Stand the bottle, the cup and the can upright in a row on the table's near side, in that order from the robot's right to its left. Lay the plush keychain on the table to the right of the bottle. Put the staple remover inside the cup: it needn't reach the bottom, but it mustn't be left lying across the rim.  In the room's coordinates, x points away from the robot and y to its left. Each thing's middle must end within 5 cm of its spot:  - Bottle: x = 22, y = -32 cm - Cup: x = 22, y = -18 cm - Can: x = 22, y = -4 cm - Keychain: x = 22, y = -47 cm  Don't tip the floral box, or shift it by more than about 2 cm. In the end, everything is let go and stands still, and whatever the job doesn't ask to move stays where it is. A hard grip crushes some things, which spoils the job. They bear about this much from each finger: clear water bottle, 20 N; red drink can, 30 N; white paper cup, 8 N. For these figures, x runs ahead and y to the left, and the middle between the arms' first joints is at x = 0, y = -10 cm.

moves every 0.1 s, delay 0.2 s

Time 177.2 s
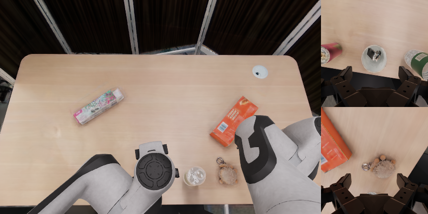C568 R576689271483598494535500406085e525556201 L497683255500600500598500518085e429554184

hold
hold
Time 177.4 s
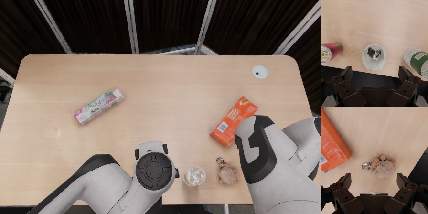C568 R576689271483598494535500406085e525556201 L497682254500600500598500518085e428555183

hold
hold
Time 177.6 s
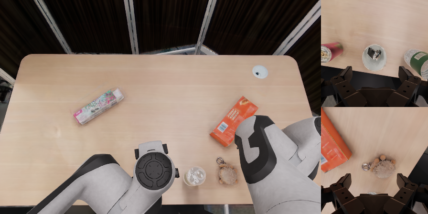C568 R576689271483598494535500406085e525556201 L497682254500600500598500518085e428555183

hold
hold
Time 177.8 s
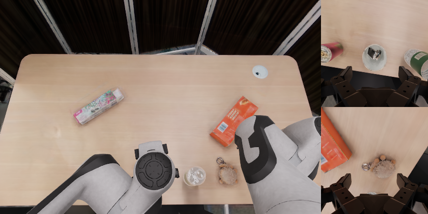C568 R576689271483598494535500406085e525556201 L497682254500600500598500518085e428555183

hold
hold
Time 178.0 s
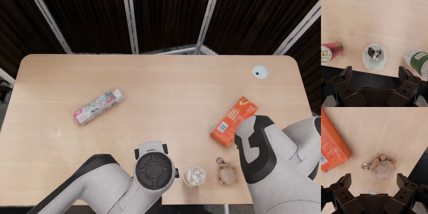C568 R576689271483598494535500406085e525556201 L497682254500600500598500518085e428555183

hold
hold
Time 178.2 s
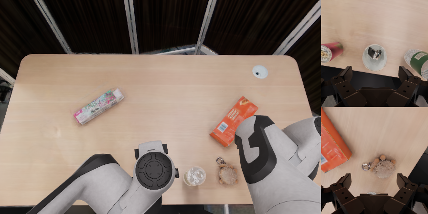C568 R576689271483598494535500406085e525556201 L497682254500600500598500518085e428555183

hold
hold
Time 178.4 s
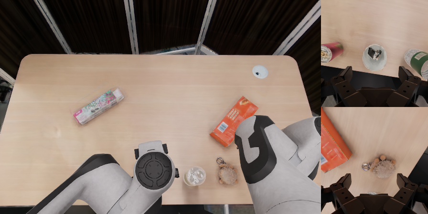C568 R576689271483598494535500406085e525556201 L497682254500600500598500518085e428555183

hold
hold
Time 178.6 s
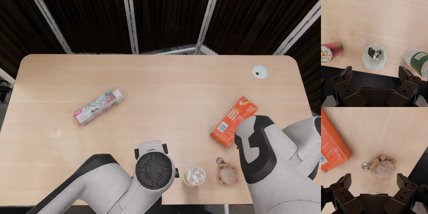C568 R576689271483598494535500406085e525556201 L497682254500600500598500518085e428555183

done
